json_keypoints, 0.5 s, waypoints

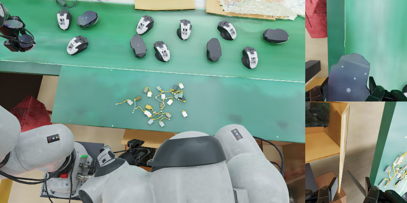R 69 8 4, 55 -39 -74, 82 6 58, 54. L 479 571 126, 0 0 -100, 100 3 0, 73. Camera -28 -47 975, 31 2 -95, 8 -100 0
{"right": {"points": [3.0, 55.4, 92.9, 38.6, 5.8, -16.9, 99.1, 10.2, 25.8]}, "left": {"points": [479.1, 571.6, 246.4, 525.3, 572.7, 126.2, 432.3, 570.1, 126.5]}}

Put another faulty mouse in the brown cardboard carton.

{"right": {"points": [138.8, -15.7, 174.1, 110.1, -19.9, 50.7, 184.4, -51.7, 61.4]}, "left": {"points": [434.9, 436.7, 242.3, 462.5, 433.6, 121.2, 399.3, 445.3, 123.6]}}
